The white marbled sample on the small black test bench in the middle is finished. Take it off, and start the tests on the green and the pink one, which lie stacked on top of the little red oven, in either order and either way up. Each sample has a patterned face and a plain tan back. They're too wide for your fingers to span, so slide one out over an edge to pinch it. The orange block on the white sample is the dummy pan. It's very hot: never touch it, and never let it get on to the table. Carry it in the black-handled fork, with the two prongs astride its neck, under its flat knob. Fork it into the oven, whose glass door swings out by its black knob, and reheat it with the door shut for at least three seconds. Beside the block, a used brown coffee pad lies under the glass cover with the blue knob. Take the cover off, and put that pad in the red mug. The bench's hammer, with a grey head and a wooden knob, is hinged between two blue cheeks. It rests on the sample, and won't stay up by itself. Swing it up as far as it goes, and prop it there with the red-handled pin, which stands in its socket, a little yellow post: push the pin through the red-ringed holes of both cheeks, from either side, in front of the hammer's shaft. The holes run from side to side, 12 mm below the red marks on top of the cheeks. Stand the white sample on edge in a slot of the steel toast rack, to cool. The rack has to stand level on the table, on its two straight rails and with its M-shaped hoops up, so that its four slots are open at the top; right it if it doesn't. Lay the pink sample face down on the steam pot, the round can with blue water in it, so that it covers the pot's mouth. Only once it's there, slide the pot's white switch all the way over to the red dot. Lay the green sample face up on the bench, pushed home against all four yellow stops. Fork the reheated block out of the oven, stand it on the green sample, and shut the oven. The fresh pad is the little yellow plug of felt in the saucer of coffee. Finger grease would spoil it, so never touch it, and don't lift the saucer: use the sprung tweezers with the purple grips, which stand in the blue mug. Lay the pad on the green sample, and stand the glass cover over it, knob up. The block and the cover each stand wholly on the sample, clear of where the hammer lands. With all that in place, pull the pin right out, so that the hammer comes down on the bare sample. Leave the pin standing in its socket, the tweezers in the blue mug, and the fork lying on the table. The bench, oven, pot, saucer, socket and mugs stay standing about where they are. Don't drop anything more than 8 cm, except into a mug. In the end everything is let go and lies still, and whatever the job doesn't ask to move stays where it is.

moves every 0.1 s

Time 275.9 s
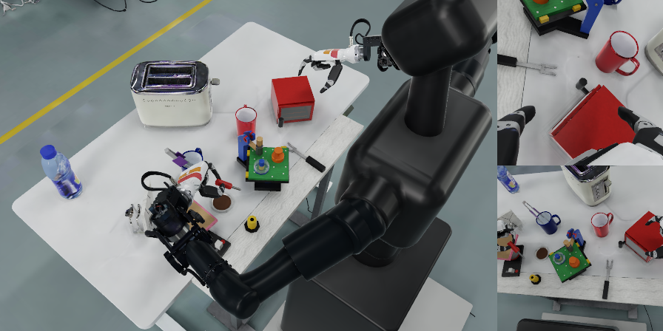C554 R555734505444573462425473561081e660676485 L485735408570569516483494598017e497693317

L507500488502512515490
L508500489502512515490
L509500490502512515490
L510501491503512515490
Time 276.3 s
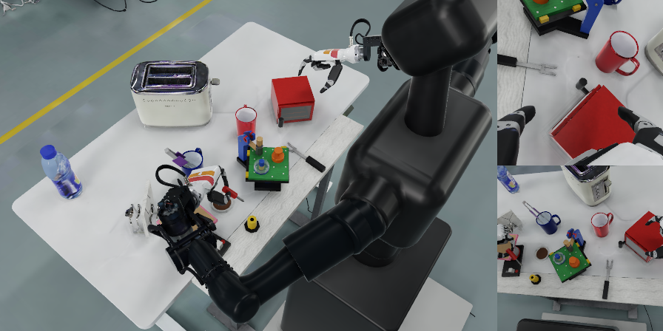C554 R555734505444573462425473561081e660676485 L490737403556582507503490599017e496688314

L507497493504511516490
L506495495504512517490
L512502495502512515490
L512502497503512515490
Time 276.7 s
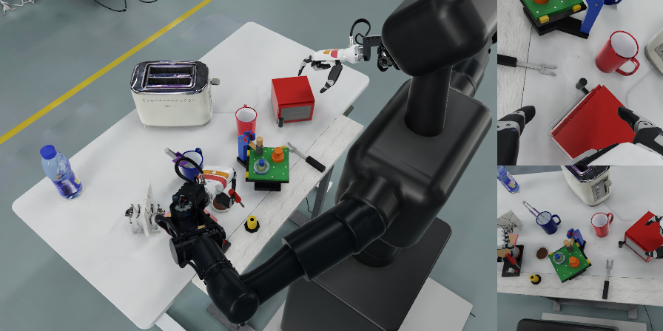C554 R555734505444573462425473561081e660676485 L494737401536593503523488597017e496681312

L514504498503512515490
L516507498502511515490
L518510499502512515490
L519511500502512514490
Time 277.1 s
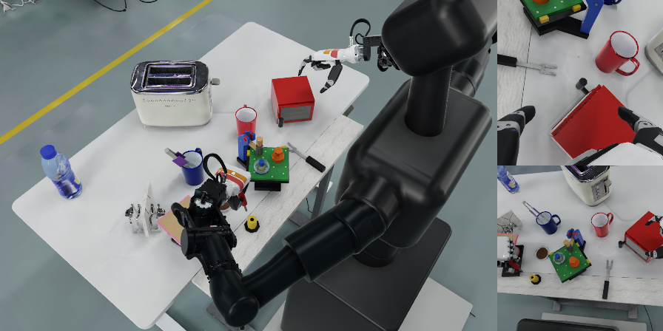C554 R555734505444573462425473561081e660676485 L500741401514599502542492591017e496680311

L517515501502510511490e498497503
L513516501502507508490e497498505
L507511504502505507490
L507509503501504505490
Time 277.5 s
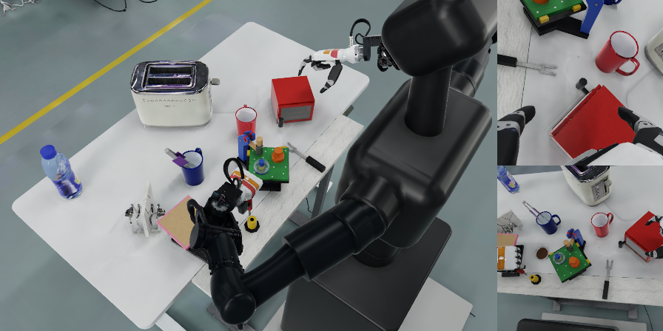C554 R555734505444573462425473561081e660676485 L505747401503600503551496586017e496679312

L505509502501503502490
L502509501
L500509500e496496506
L501508500e496494506
